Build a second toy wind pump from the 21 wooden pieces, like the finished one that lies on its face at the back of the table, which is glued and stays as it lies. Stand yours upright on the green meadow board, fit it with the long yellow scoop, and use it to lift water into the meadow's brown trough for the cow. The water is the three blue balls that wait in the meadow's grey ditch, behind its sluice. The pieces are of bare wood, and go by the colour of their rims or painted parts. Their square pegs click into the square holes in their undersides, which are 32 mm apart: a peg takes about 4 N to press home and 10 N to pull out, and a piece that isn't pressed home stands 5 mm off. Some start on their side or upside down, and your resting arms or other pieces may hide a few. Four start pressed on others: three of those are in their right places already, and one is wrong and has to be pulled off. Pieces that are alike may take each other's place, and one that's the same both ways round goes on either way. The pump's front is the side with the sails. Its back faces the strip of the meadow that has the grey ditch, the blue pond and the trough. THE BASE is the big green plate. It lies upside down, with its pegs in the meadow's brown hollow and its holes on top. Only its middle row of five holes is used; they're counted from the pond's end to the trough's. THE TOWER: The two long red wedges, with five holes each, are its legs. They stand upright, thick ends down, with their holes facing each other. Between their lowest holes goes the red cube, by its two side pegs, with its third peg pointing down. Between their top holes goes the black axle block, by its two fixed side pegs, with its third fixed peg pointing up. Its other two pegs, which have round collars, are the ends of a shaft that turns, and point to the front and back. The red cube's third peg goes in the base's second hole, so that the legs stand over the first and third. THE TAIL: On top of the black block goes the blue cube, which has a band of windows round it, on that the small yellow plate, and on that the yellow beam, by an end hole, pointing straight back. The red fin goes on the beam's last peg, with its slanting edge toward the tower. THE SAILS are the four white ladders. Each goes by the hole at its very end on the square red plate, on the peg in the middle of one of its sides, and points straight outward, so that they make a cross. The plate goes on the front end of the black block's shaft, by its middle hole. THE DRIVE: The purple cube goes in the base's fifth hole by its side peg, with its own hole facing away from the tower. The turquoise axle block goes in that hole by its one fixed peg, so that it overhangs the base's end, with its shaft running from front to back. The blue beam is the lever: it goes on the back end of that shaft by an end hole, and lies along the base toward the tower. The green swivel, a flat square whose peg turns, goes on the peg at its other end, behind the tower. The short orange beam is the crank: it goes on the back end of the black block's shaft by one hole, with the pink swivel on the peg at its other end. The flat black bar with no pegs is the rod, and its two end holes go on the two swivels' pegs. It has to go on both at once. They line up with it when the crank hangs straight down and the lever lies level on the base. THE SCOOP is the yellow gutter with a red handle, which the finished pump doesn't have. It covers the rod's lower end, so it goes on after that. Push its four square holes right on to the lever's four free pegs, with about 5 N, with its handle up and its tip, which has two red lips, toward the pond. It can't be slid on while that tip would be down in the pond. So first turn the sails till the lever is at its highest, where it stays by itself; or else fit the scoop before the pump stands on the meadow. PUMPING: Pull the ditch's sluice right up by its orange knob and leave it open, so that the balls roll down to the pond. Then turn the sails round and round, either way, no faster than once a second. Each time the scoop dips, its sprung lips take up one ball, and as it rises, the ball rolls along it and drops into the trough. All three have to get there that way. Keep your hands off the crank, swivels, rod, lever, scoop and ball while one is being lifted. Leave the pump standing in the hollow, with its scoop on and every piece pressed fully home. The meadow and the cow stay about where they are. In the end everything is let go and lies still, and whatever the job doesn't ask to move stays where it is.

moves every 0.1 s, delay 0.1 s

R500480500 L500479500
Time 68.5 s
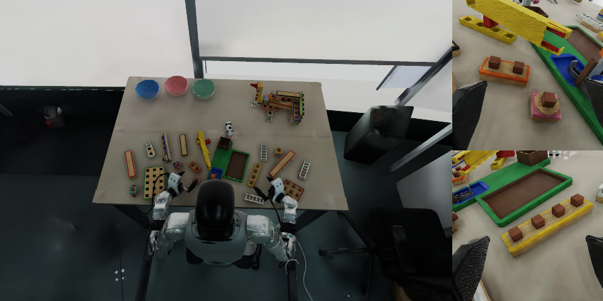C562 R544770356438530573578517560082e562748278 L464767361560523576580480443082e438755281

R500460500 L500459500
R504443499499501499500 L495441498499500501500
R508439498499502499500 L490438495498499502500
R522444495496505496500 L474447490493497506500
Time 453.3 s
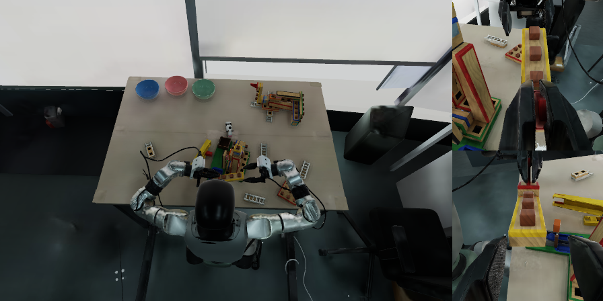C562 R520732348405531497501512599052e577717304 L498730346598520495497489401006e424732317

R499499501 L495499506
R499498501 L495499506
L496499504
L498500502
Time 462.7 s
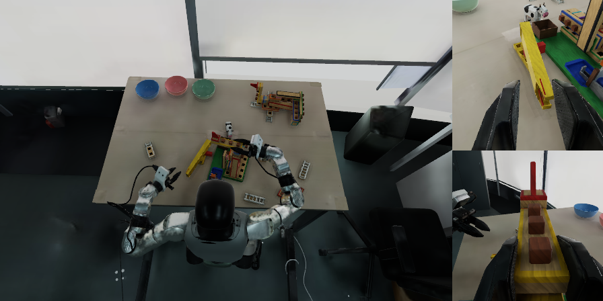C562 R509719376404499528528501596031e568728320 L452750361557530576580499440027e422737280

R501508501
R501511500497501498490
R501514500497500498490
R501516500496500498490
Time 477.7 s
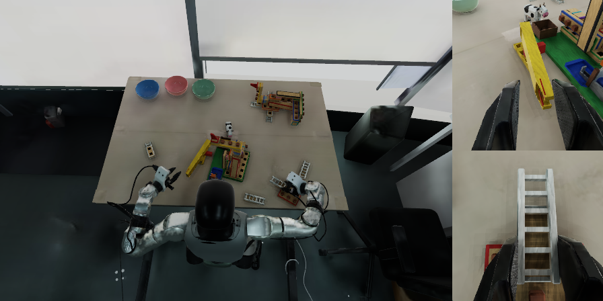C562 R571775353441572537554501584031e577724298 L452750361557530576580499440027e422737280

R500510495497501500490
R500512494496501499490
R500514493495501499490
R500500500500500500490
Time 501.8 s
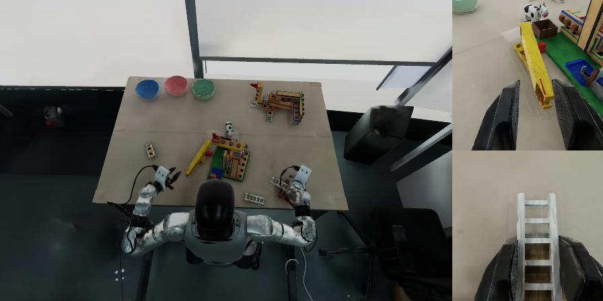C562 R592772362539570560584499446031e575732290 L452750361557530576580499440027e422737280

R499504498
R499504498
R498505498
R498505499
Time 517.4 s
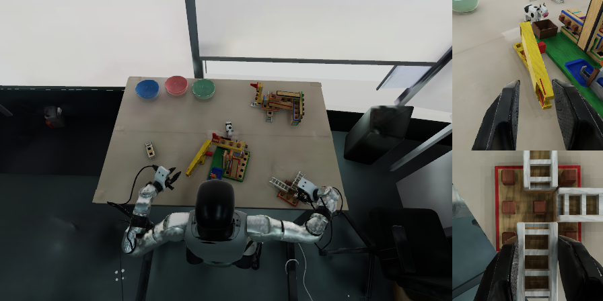C562 R587771340459587529556499583031e579719291 L452750361557530576580499440027e422737280

R502504502
R503504502
R502503500
R501502499
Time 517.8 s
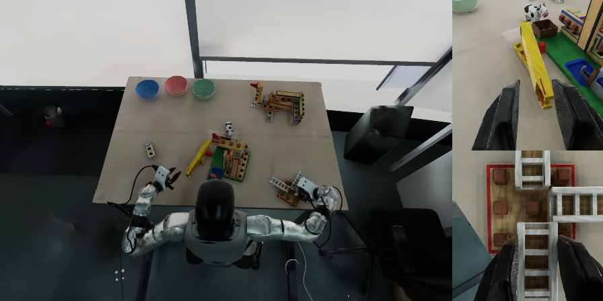C562 R588772342460587530556498583031e578720293 L452750361557530576580499440027e422737280

R500501498
hold
R499501500
R499502499
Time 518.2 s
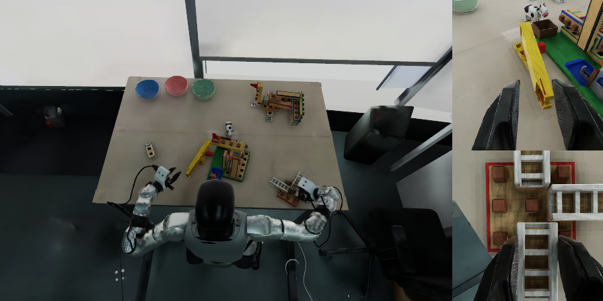C562 R588772341460587529556498583031e578721293 L452750361557530576580499440027e422737280

R500503499
R500503499e500496503
R500503500e500496504
R499503500
R499504500
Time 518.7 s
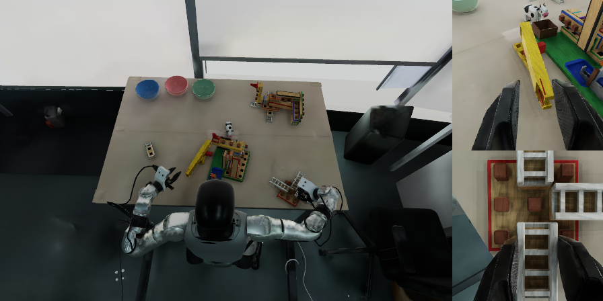C562 R588773341459587528555499584031e578720294 L452750361557530576580499440027e422737280

R500504499499500500490
R500504500
R500504499
R500505499
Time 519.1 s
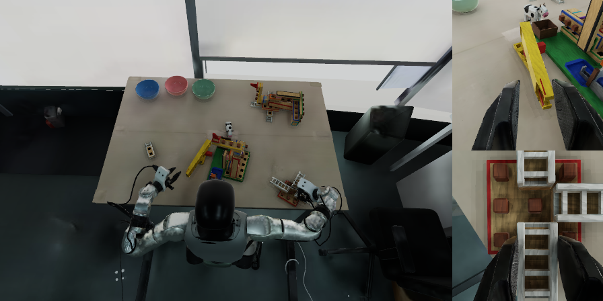C562 R588774341459587528555499584031e578720294 L452750361557530576580499440027e422737280

R500507498
R500509497498500500490
R500511497
R500509496
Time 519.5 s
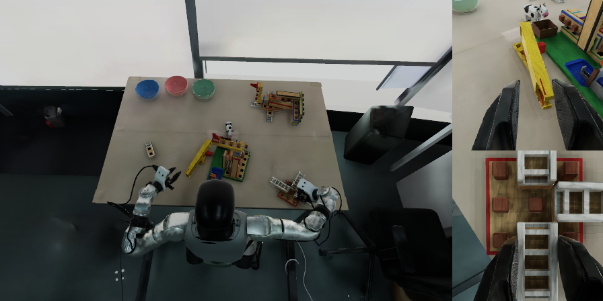C562 R588775341459587527555499584031e578721294 L452750361557530576580499440027e422737280

R500509495497501500490
R500510494497501499490
R501512493496501499490
R500500500500500500490
hold
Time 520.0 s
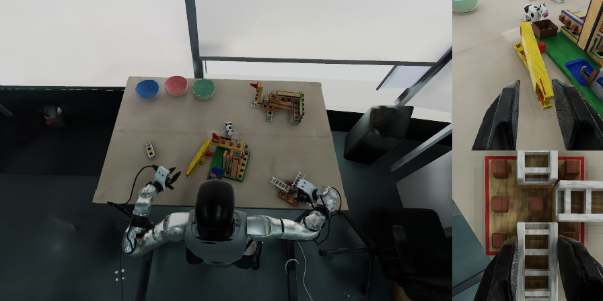C562 R588775341459587527554500584031e578722295 L452750361557530576580499440027e422737280

hold
R500502499
R501502499499501500514
R501502499499501500513
R500502499499500500510
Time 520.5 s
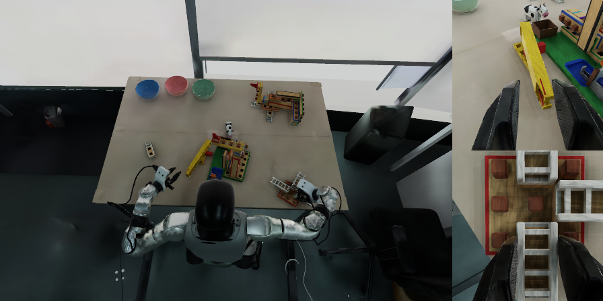C562 R588776341459587527555500583040e578722295 L452750361557530576580499440027e422737280

hold
hold
hold
R502488499 L489502508498492500526
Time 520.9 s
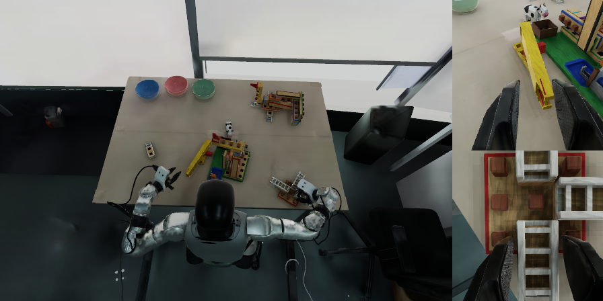C562 R588776341459587527555500583040e578721294 L452750361557530576580499440027e422737280

R504476497 L479505515496484500526
R493468503506504506500 L472508520495479500514
R479466512512508512500 L470509520494478500500
R479476514511506510500 L480508513495486500500
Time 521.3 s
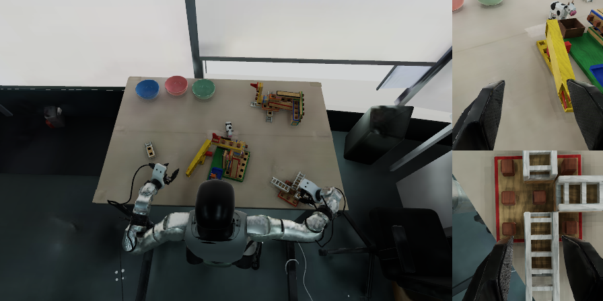C562 R588769338457585530559501581041e579716292 L444751367539533586591499459052e422738283

R474477520513507511500 L480509512495486500500
R471478521515509513500 L476509516495483500500
R465477521516510516500 L471510520494479500500
R463474526518510516500 L469513519493478500500
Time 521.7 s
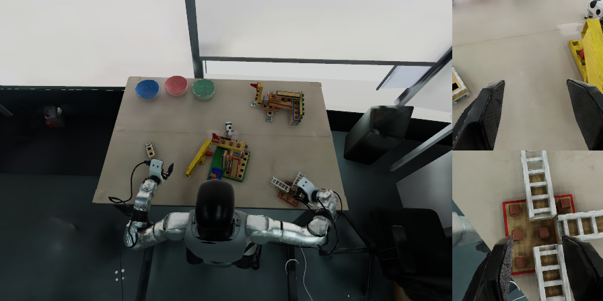C562 R579764343450574546567499574041e578712286 L436753374521537590598498478052e422740288

R463475526518510516500 L469514518493477500500
R463477523517511516500 L469514518493477500500
R463478521517511516500e499504488 L470515519493478500500
R464479519516511516500 L469515519493478500500
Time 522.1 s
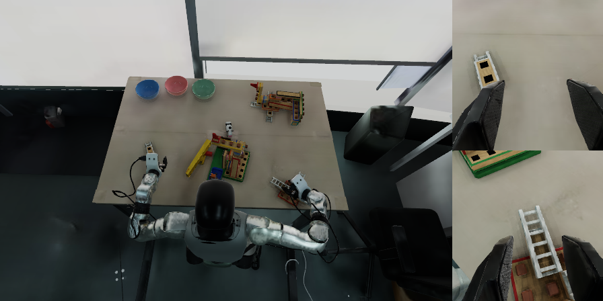C562 R567758350447554565577497564041e578712282 L425756382495542590600498506052e423742297

R465479519515510516500 L469517518493479500500
R468483515513509514500 L472517516494481500500
R476488510509507510500 L479514511495485501500
R487494504505504506500 L484514509496490501500
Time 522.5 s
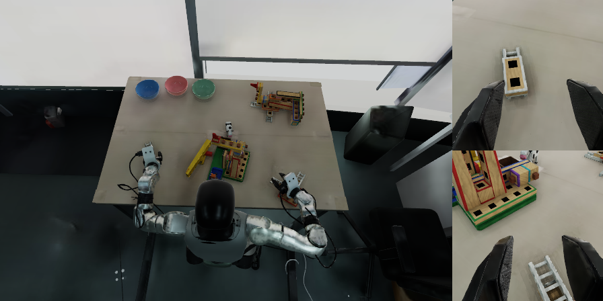C562 R557752356449534579584499555041e578715279 L416761388475548584596498529052e426744306

R495497501502501503500 L489513509498494501500
R498498501 L491512509499496501500
R499498501 L494508508500497502500
L495505508
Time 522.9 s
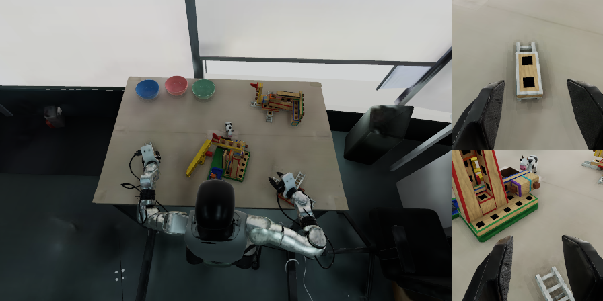C562 R555752357449532580584500554041e577716279 L413766390469551581593499536052e428745309

L497504507500498501500
L497503507
L498503507500498501500
L497503507
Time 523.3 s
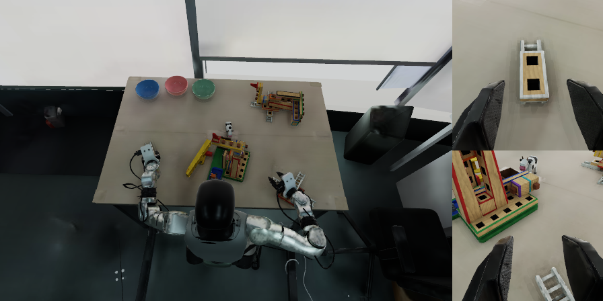C562 R555751357449532580584500554041e577716279 L411768392467551579592500539052e429745311

L499501506
L500498505
L502496504
L503495504
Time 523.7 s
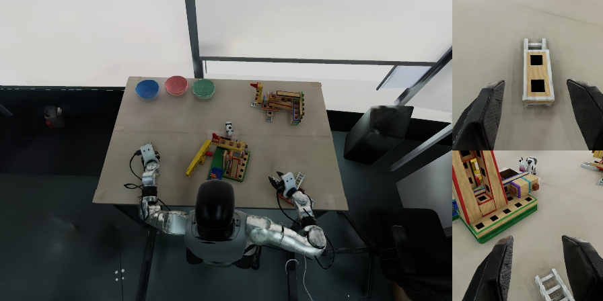C562 R555751357449531580584500554041e577716279 L410770392466552579592500540052e430745312

L503495504
L503495504
L502496503
L501497502
L501498502
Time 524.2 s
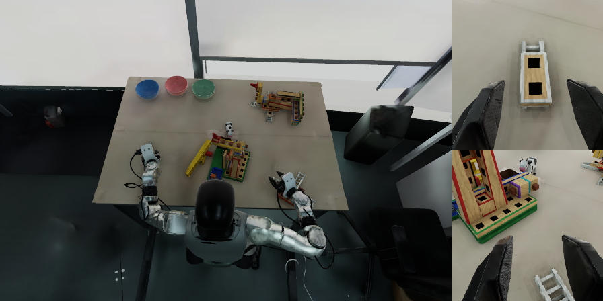C562 R555751357449531580584500554041e577716279 L411769393466551579592501539052e430745312

L501498501
hold
hold
hold
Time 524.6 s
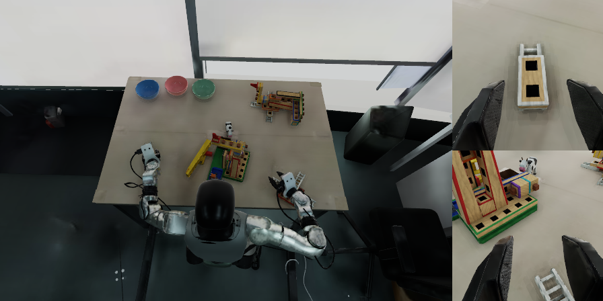C562 R555751357449531580584500554041e577716279 L411768393466550580592501538052e430745313

hold
L496510505500499500500
L493519510501498499500
L491523511
L491521509
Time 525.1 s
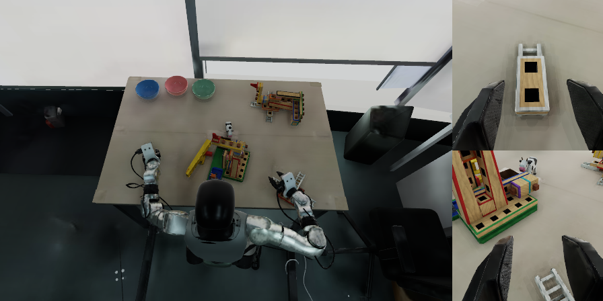C562 R555751357449531580584500554041e577716279 L410773396466550580592499540052e431745315

L493516507
L495513506
L497509503
L499505501
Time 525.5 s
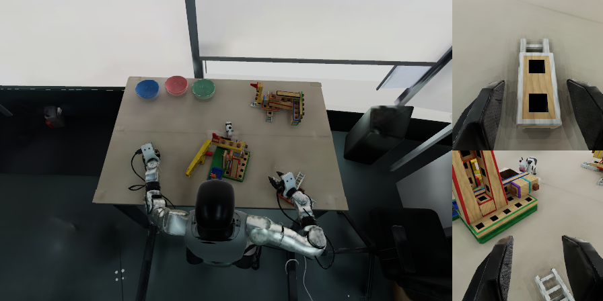C562 R555751357449531580584500554041e577716279 L408777398465550579591499541052e433745318

L500502500500501501460
L501500501500501501460
L501501501500500500461
L501501500499500500469
